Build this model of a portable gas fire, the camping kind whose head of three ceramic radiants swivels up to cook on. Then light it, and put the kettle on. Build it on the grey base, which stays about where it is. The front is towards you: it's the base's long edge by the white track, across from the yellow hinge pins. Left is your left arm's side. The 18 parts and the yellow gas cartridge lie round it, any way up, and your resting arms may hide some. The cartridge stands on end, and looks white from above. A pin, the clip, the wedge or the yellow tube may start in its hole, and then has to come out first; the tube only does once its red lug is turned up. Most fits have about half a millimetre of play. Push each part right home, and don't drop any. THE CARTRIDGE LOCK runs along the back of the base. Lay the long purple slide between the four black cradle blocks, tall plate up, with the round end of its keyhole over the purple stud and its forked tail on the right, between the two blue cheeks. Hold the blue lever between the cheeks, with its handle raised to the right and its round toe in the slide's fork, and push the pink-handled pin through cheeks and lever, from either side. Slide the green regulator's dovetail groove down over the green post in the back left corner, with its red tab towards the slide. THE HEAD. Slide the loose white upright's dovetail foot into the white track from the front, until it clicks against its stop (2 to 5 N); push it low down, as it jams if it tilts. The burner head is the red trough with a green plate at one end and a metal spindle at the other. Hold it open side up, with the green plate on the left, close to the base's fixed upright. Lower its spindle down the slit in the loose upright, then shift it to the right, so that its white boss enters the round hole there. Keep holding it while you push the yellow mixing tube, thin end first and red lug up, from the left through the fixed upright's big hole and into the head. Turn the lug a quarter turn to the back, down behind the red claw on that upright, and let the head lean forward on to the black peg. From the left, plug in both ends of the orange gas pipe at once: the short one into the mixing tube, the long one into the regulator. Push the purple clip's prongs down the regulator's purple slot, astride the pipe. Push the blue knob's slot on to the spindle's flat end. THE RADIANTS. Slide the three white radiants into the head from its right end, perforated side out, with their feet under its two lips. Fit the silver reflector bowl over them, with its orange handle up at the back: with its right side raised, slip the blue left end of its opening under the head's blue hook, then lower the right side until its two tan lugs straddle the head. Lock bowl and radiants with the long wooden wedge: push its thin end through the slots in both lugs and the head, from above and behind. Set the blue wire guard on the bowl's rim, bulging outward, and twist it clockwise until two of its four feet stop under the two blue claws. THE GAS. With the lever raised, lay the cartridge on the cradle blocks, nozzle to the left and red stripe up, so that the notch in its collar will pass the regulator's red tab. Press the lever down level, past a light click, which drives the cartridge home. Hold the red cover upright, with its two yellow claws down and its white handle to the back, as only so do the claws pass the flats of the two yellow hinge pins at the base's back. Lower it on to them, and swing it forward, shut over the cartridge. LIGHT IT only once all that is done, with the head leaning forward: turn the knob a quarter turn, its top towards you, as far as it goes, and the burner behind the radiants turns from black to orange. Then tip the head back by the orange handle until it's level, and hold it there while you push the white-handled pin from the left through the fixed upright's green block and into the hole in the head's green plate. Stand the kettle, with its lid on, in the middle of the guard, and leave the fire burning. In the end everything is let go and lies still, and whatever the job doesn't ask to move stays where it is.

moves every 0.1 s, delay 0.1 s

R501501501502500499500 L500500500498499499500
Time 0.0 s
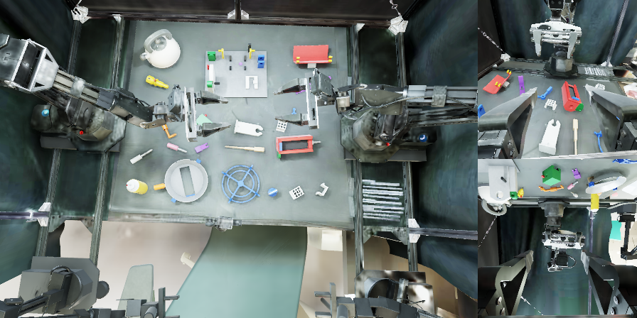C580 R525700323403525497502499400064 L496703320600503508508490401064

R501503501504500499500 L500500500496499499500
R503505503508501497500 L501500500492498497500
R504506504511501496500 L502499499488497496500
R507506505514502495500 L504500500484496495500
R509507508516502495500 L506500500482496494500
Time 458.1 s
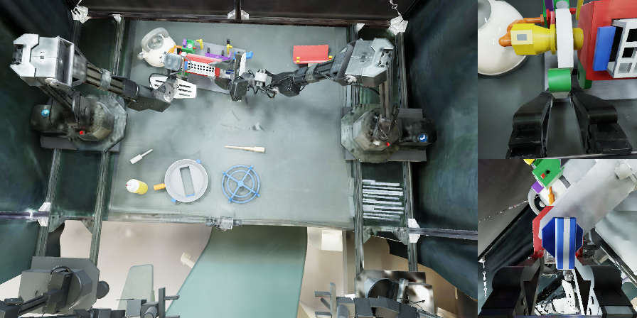C580 R476728364403509524490572432031 L451752369511572569598503482017

R513502494499497498490 L520499489500500498490
R511502494499497498490 L518499490
R511502493499497498490 L519499490500501498490
R512503493499497498490 L519500489
R512503493499497499490 L519500489501501499490
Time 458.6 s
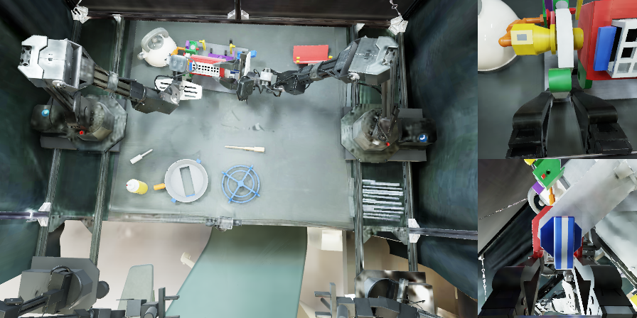C580 R480728363403510521492573432031 L455752367508572569599502486017

R513502492499497499490 L519499489
R513502492499497498490 L519499489500501498490
R513502491499496498490 L519499489500501498490
R509502493499497498490 L516500490
R510502493499497499490 L516500490500501499490
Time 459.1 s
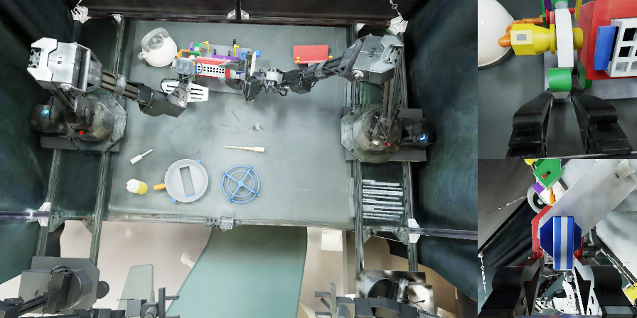C580 R484728362402509518494573431031 L460752365506571570599502489017

R511502493499497498490 L517500490
R513502491499497498490 L519499489500501499490
R510502492499498498490 L516499490
R510502492499497499490 L516499489500502498490
R511502492499497499490 L517499490500501498490
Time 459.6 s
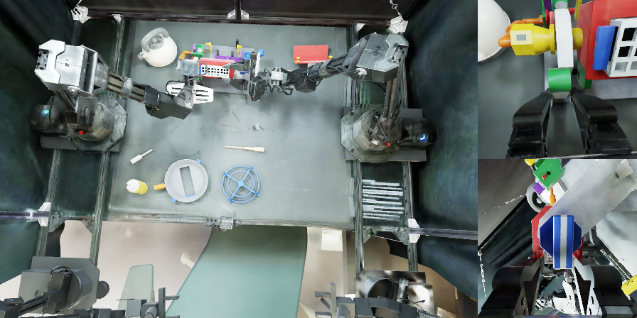C580 R488728362402510516496573431031 L463752364504571570600503491017

R513502492499497498490 L519499489
R510502492499497498490 L516499490
R510502491499497498490 L516499490500501498490
R512502492499497499490 L517499490
R513503491499496499490 L519499489500501499490
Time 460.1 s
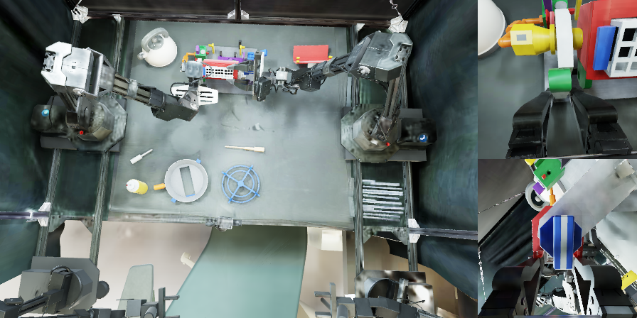C580 R491728361401510513498573431031 L466752363503571570600502494017

R509502492499497499490 L515499490
R510503492499497498490 L516499490500501498490
R511502492499497498490 L517499490
R512502492499497498490 L518499490500501498490
R512502491499497498490 L518499489
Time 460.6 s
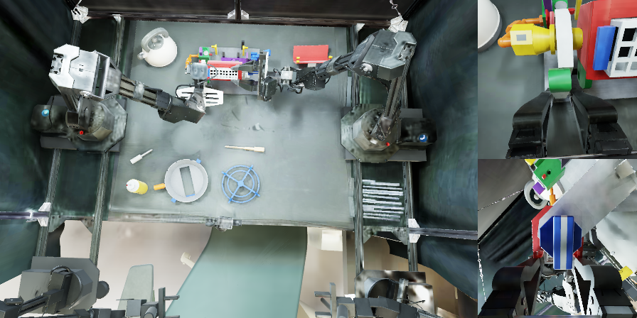C580 R495728360401510510500573431031 L470752361500571570600502497017

R513503491499497498490 L519499489500501498490
R511502492499497499490 L517499489
R510502491499497499490 L516499490501501499490
R510503491499497499490 L516499490
R510502492499497498490 L515499490500501498490
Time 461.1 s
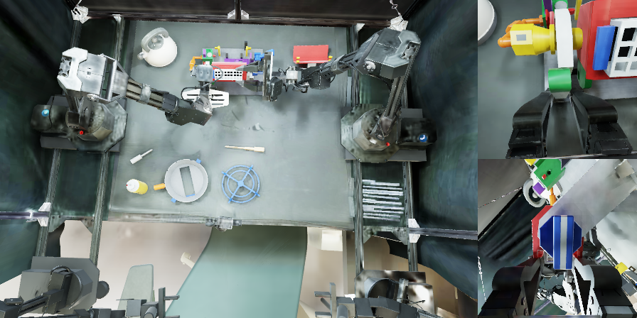C580 R498728359401509508502573432031 L474752360498571570600503500017

R510503492499497498490 L516499490
R510503492499497498490 L516499490
R508502492499498498490 L513499491
R505502492 L511499492
R504502493 L509499492
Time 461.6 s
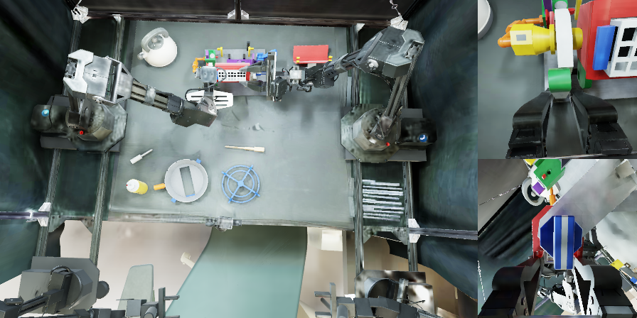C580 R501728359401510506503573432031 L476752359497571570600503501017

R503502493 L508499492
R503502493 L509499492
R503502493 L509499492
R502503494 L508499493
R501502495 L507499494
R500502495 L506499494
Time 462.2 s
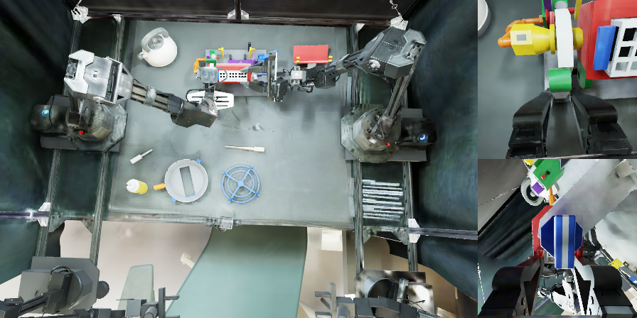C580 R502728358401511506504573431031 L477752358498571570600502501017

R499502496 L506499494
R500501496 L506499494
R500502497 L506499494
R499501498 L506499494
R499500499 L505499495
L505499495
R500500500 L505499495
R500500500500500500490 L505499495
L505499495
L505499495
L505499495
L505499495
L505499495
L505499495
L505499495
L505499495
R500500500500500501515 L505499495500501499523
R500500500500500501515 L505499495500501499523
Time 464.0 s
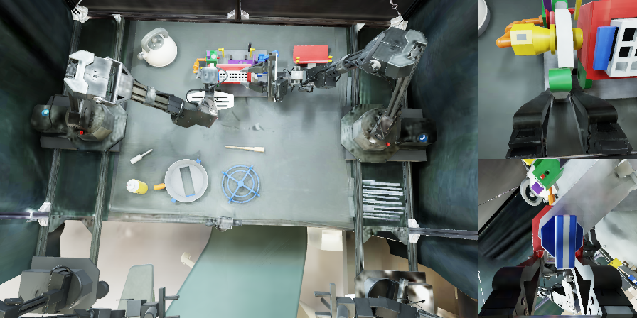C580 R502728358401511505504572431031 L478752358498571570600502500018

R500501500500500500513 L504499495501501499519
R503503510500503499500 L501500497
R504503514500504499500
R504502512500503499500
R503502509
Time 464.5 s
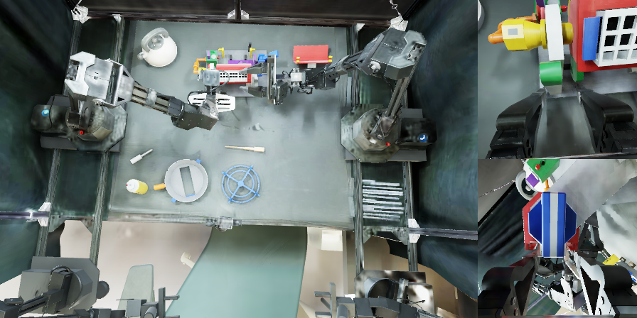C580 R501727355401510502506573431045 L479752356501571570600501498039

R501502505
hold
hold
hold
R503500500 L500497498
R507499500 L500495495
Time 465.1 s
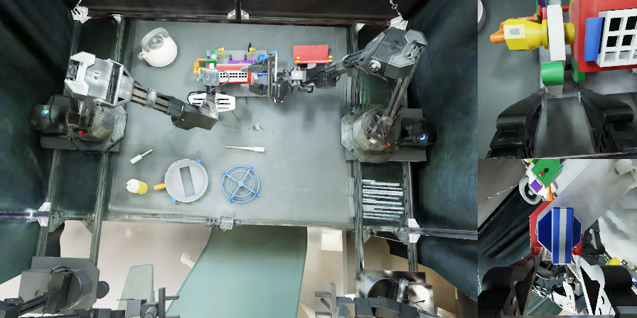C580 R502728357401511504505573431045 L479752356500571571600501499039

R515493500 L499489490499501500500
R522488499 L498483485
R524475497 L492478485499506499500
R524467496 L485477487499509499500
R517474495 L485484492498508500500
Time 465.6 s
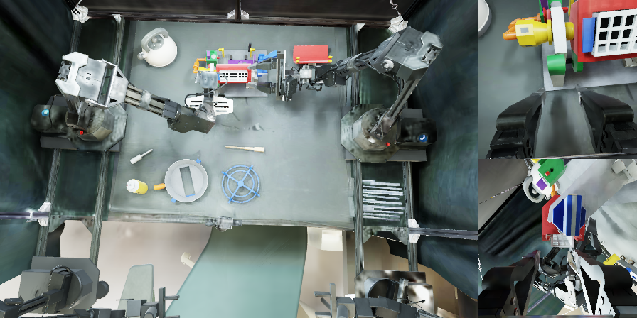C580 R509723357401511504505572431045 L477747352502571570600501496039

R513473492 L481487496498510500500
R513469489 L474488499498513501500
R512471490 L476489499498513501500
R512474485 L473489497498515501500
R512476479 L469489495498517501500
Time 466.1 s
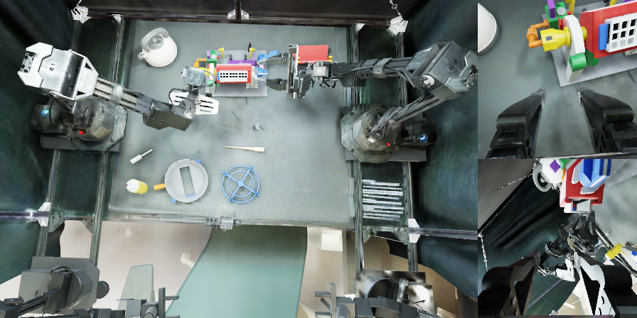C580 R515710353401511505505573432045 L469741351513573567598501480039

R510483470 L467487491498520501500
R506491463 L467488489498521501500
R502503461500498500479 L468490487497521502500
R498509462501498500479 L469491485497520502500
R496514466504495500488 L471493482497520502500
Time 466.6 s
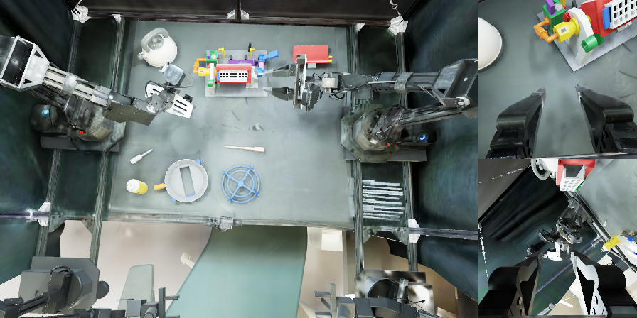C580 R518704343401510505504574433036 L458735347530575558589500454039

R495515469506493500500 L472494481497520501500
R495517476509491499500 L474495479497520502500
R494518478511488499500 L475496477497519502500
R493518479513487499500 L477497475497519502500
R492517479514486500500 L478498474497520502500
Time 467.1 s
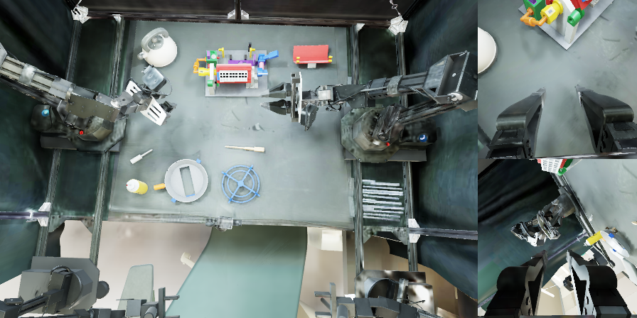C580 R516710330401511493513583445025 L446729338547578542569497428039

R490516481514486500500 L480499473497520503500
R488515481514486501500 L481500473498520503500
R487516481515486500500 L483501472498520503500
R487516481514487500500 L484502471498520503500
R486516479514486501500 L486503470498519503500
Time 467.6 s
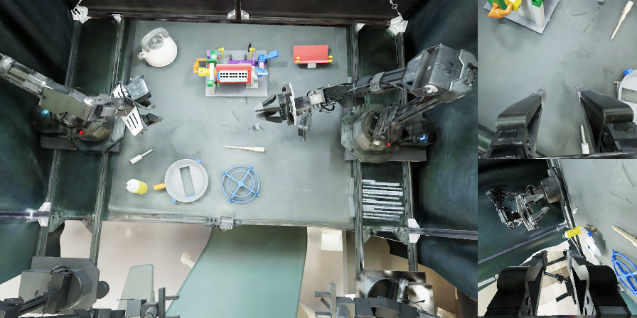C580 R512717322404515477522593469025 L439725326557579523544494410039

R486517478514485501500 L488503469498520503500
R485516478514485501500 L490503469498520503500
R484517479514486500500 L491504469497520502500
R483517479515486500500 L492505466498518502500
R483517479515485500500 L494506463498516502500
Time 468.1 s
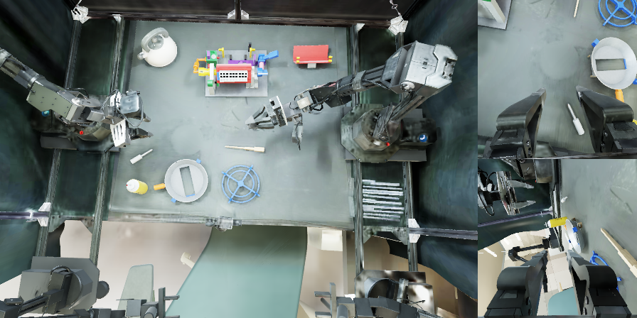C580 R506724315410522462526597495025 L435723313559580502516490402039

R483517480514486500500 L496509459499513503500
R482517481514486500500 L499509457499509502500
R487511485510490500500 L502506468500505501500
R487510487509491500500 L506507468501504501500
R486511486510490501500 L510510466
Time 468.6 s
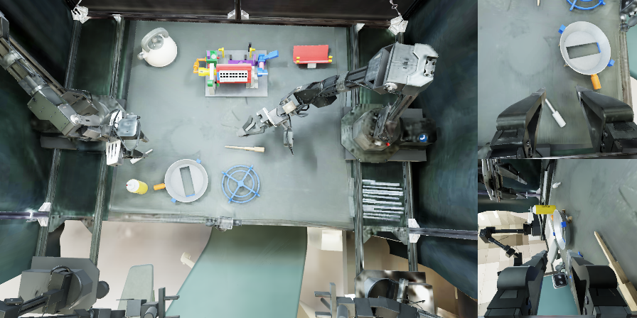C580 R500731309418531452525595519025 L433726298558581492502489401039

R486510486510490501500 L509510467
R486509486510490501500 L513514467
R484509486510490501500 L518518469
R485509487510490501500 L519519471
R482510486512489500500 L521521474
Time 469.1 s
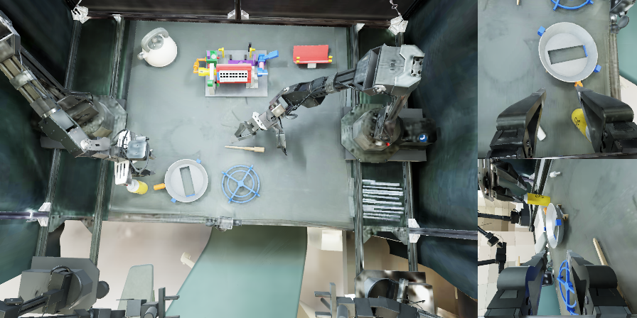C580 R495735305425539446521591536025 L438731285557582493502489401039

R479511485514487500500 L523523477
R475511484514486500500 L519520484
R474510484514486501500 L515515492
R473509485515486501500 L509508497
R472509486516486501500 L505505499
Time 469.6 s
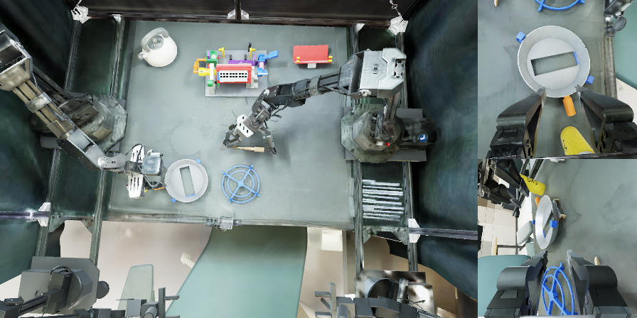C580 R485740301436551443514581557025 L445739277557582492501490401039

R470506487516485502500 L503502499
R470504488516485502500 L502502500
R468502489515486502500 L502502500
R468501489516486502500 L502502500
R468499491515486502500 L502502500
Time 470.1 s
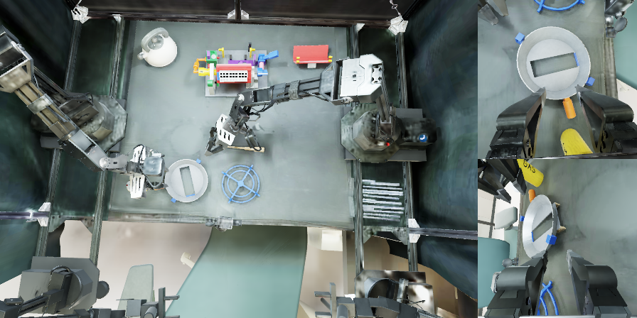C580 R475744298447563443502568573025 L445739277557582492501490401039

R471497491513487502500
R475495493511489502500
R480495494509491502500
R483493494507493502500
R485492494506494502500
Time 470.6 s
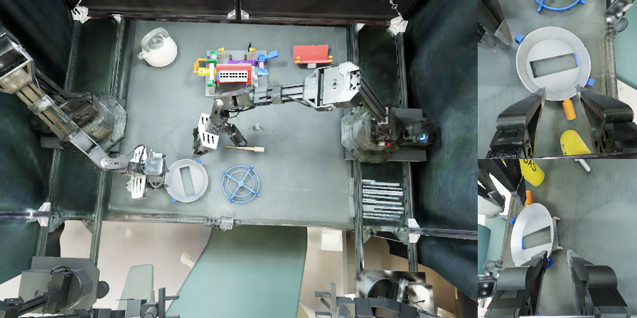C580 R463745298456573448489553584025 L446740277557582492501490401039

R487493493505495502500
R487492493504495503500
R490492493503496503500
R490492494502497502500
R489491494503497502500
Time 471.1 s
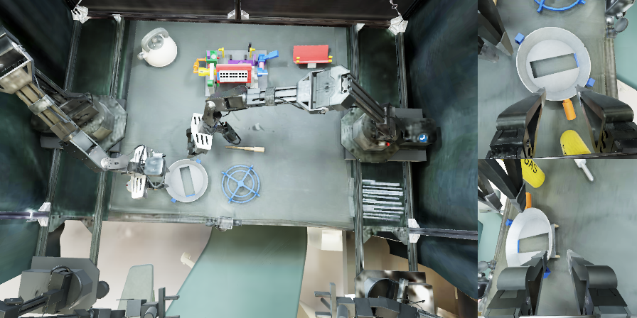C580 R459745298459577450484548586025 L446740277557582492501490401039

R490491493503497502500
R493492493502497503500
R495491493500498503500
R496491494
R496491494
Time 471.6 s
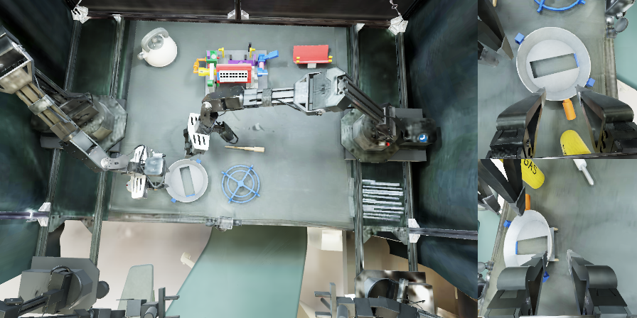C580 R458745298461578451483546587025 L446740277557582492501490401039

R495491494
R497493494
R498495495
R499496498
R498496500
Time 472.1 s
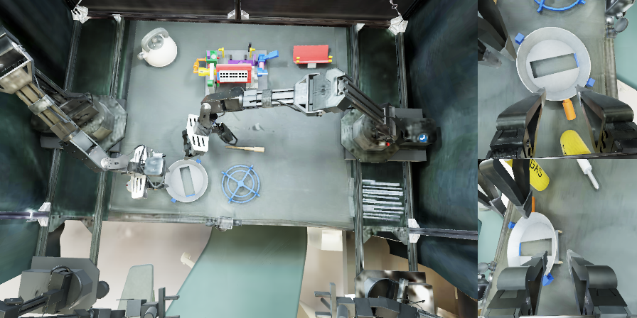C580 R457743296460577450481546587025 L446740277557582492501490401039

R499497501
R499498501
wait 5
R499501499
R499503498
R497507496
R495511493
R495516491
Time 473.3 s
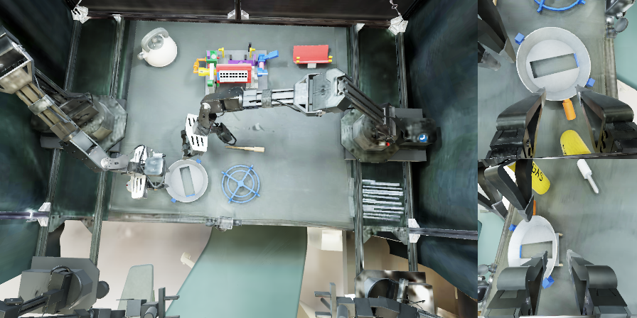C580 R456743296459577451480545587025 L446740277557582492501490401039

R496516491
R497515492
R497512494
R498512494501500498493
R498512495501500498493
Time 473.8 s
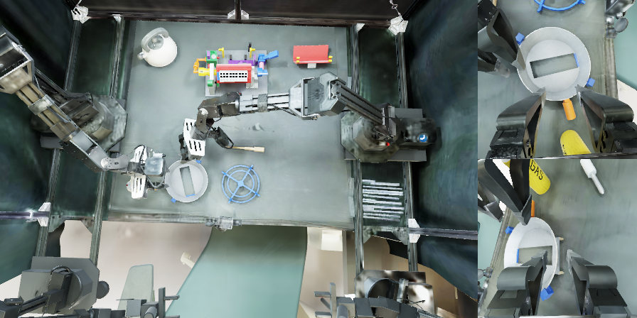C580 R453746293459577451479545587023 L446740277557582492501490401039

R499513494500500498495
R500511495
R500510496
R500509496
R501508497
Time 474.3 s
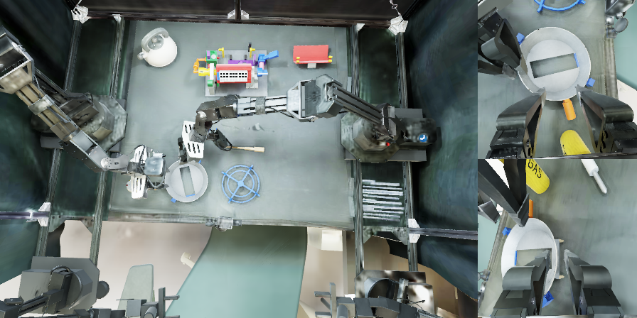C580 R453748292459577451480545587017 L446740277557582492501490401039

R501507498
R501507498
R501507498
R501504498
R501502499
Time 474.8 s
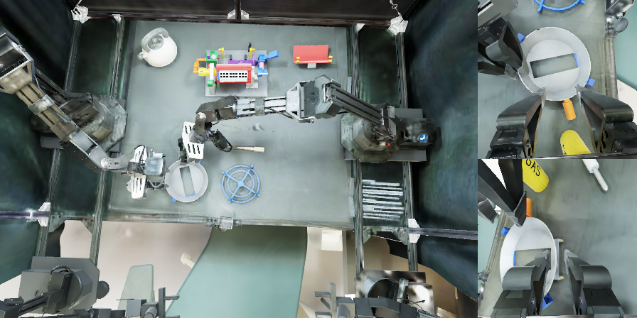C580 R453750292460577451480545587017 L446740277557582492501490401039

R501502500
hold
hold
R500500500500500500483
R500500500500500500483
R500500500500500500494
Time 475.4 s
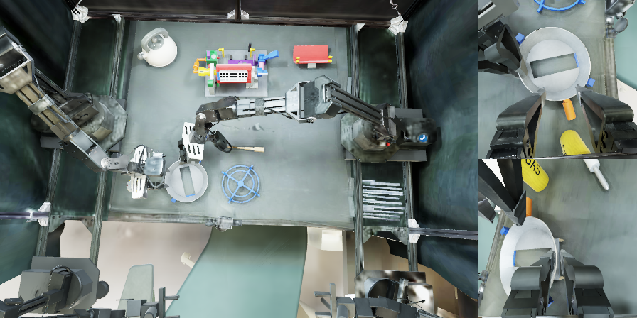C580 R453750291460577451480545587004 L446740277557582492501490401039

hold
hold
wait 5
R506499501 L500500501501499499500
R511498501500500498500 L500500503503498498500
R524492502500501496500 L501500506506497496500
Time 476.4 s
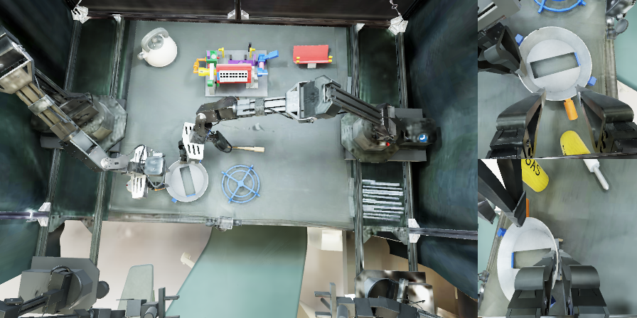C580 R453750291460577451481546587001 L446740278558581493502490401039

R536486504500501495500 L501500509508496495500
R528486504500501497500 L501500507506497496500
R527481506500504499500 L503500513508497495500
R530477508499508500500 L505499519509496494500
R529474509498508501500 L505500521510495494500
